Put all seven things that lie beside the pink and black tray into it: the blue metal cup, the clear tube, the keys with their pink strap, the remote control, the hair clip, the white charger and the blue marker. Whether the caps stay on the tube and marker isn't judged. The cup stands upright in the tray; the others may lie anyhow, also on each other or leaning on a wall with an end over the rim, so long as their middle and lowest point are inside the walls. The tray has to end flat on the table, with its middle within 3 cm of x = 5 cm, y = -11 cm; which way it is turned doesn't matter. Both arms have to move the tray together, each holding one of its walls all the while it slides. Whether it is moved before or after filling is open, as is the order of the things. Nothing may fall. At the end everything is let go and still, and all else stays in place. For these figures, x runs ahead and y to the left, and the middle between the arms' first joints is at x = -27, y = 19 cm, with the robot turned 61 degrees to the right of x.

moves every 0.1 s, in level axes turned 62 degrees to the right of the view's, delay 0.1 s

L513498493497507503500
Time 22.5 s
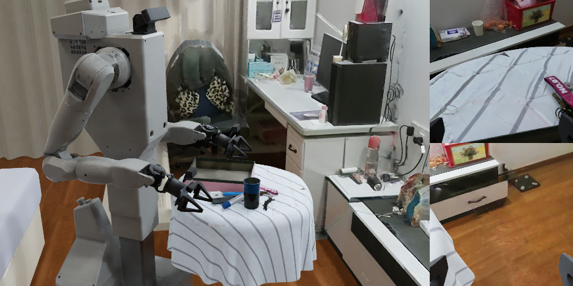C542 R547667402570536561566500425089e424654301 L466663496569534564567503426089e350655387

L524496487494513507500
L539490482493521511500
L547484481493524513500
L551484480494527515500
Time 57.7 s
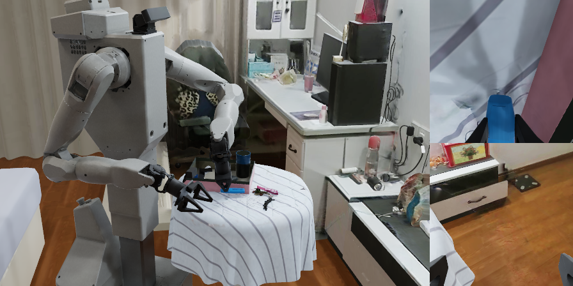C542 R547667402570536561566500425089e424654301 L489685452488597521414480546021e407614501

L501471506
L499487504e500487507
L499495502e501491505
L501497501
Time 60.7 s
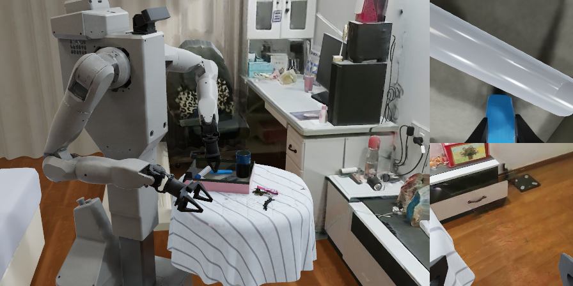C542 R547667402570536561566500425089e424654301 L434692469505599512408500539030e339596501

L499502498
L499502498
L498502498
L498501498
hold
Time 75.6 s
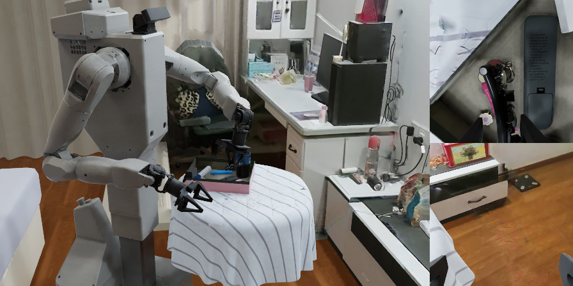C542 R547667402570536561566500425089e424654301 L467670469502597475400501496029e361607505

L437512494501515501490
L444523494501513501490e458487490
L467537495500507501490e477504489
L485547496
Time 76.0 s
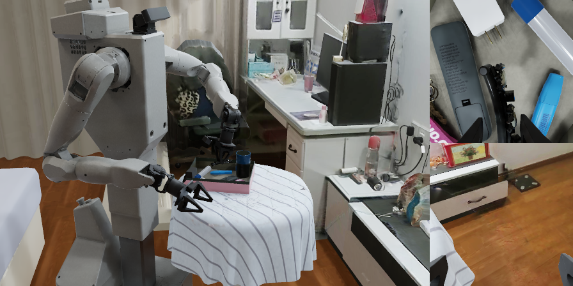C542 R547667402570536561566500425089e424654301 L447678466496597476401500514029e347602503

L497543498
L500534497
L500521499
L500511499
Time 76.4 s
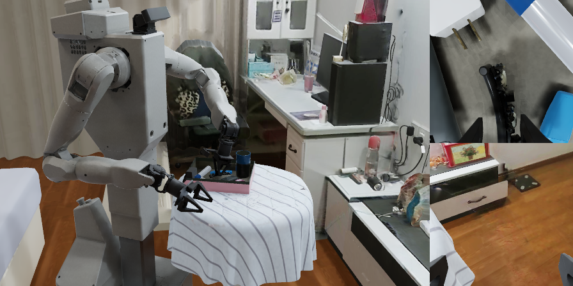C542 R547667402570536561566500425089e424654301 L446691466496597476401499514029e347606500

L501505500500500499514
L501503501500500499511
L500502500500500500510
hold
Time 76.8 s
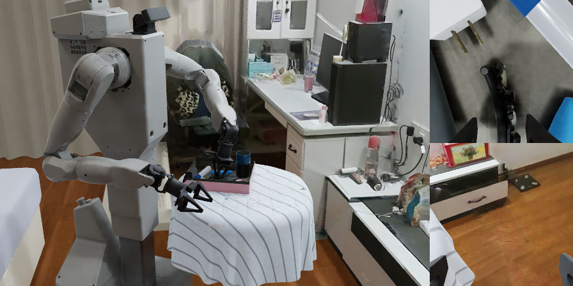C542 R547667402570536561566500425089e424654301 L447693466497597475401500514038e347607500

hold
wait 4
R494500511499491501500 L499484500
R487499521499482502500 L500467500
R484498528497476501493 L497448503500502499500
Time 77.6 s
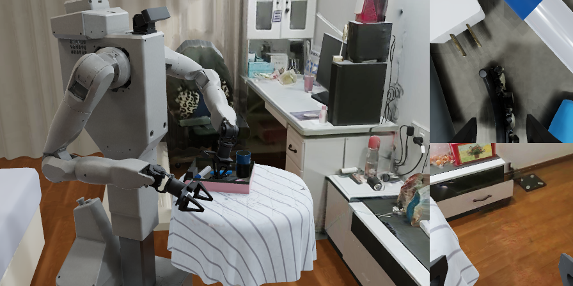C542 R545667405564537567572501430089e427654299 L446691465495597474401499514039e347606500

R491497520497482499493 L500461509501502498500
R490498523498481500495 L496459511502503499500
R491500517498485501500 L496475506
R488499524497480501495 L482482514502515499495
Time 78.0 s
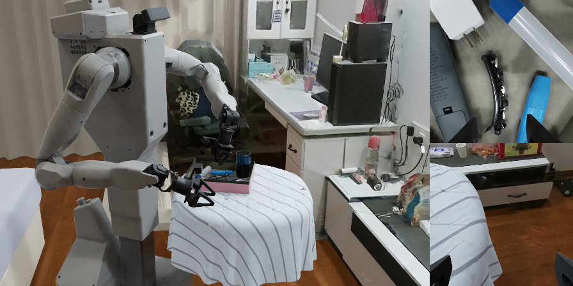C542 R539667414543540581588501453082e441655292 L444676467495597475401499517039e343599502

R494498516498485500495 L485492516502514499495
R490497524498480500500 L473492528504517500500
R494498517498486499500 L482495518503512500500
R488499524497481499495 L477500522503515499500
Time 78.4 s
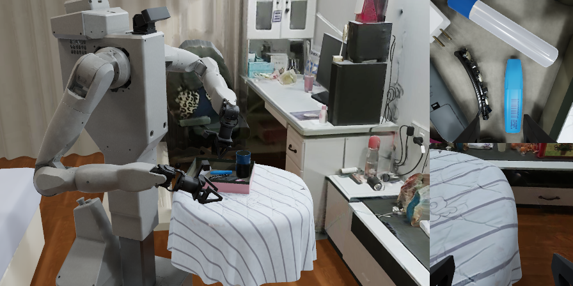C542 R534666423521543588597501476077e457655289 L438672473492597479408500538034e339593502

R495497516498486499495 L485501514502511499500
R491498521498482499500 L477503519502515499500
R498497515498487499500 L484502515502511499500
R491498521498483499495 L485507512501507500500
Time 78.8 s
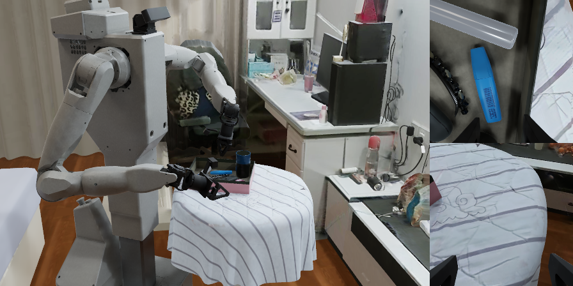C542 R527667431497546589600501503073e474654290 L430673480490598484418501558034e334588501

R496496518499485498495 L492505506
R492497522498482499500 L491509505500504501500
R497496518498485498500 L494506504
R494496521498483498495 L496503503
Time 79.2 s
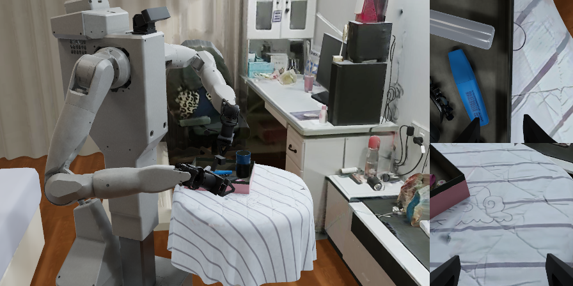C542 R523667437479548585597501523068e487653294 L428675482489598486421500561034e332587501

R495495520499484498495
R495496522499483498500
R496496520499484497500
R495496522499484497495
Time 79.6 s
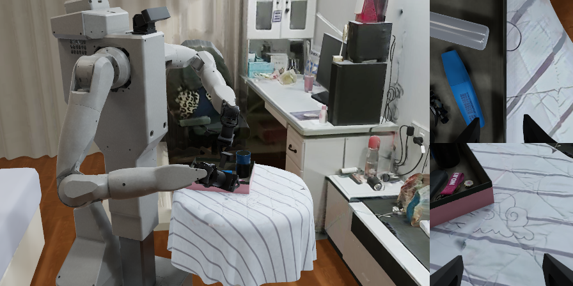C542 R518666445460550577589501546064e500651303 L427676482488598486421499562034e332587501

R495495521499484498495
R495495523499483498500
R495495522499485497500
R493494525500483497495
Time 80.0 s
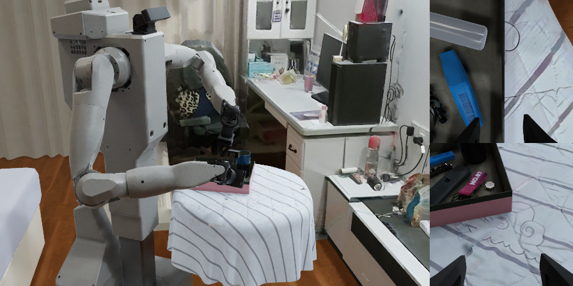C542 R514666452444553563575501566059e511649315 L427676482488598486421499562034e331586501

R493495522500484498495
R492495525500483497500
R492495522500484497500
R487495526499478496495
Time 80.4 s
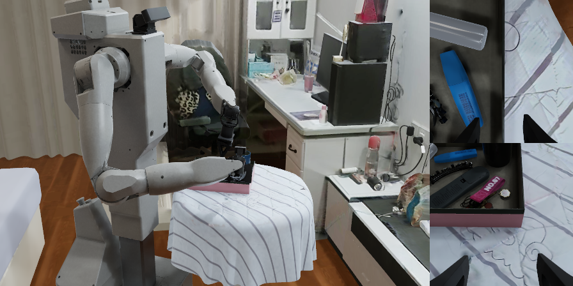C542 R509666459431556547557501582054e518646330 L427676482488598486421499561034e331586501

R482496528499470496495
R478497526499465494493e522474570
R474496524500462492500e521469571
R472499513500459490494e520467564
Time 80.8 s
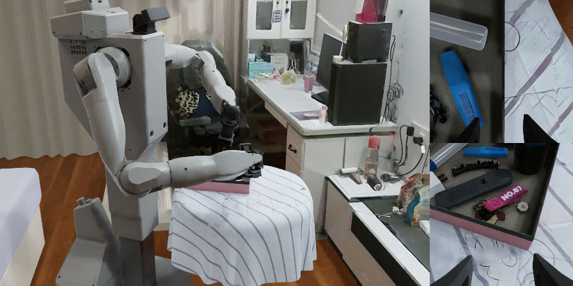C542 R501667466422560521526501597047e523641348 L427676482488598486421499561034e331586501

R472501506501457489500e516467561
R469504495502456487494e513470549
R467505487503457487500e518466540
R469506479505461488494
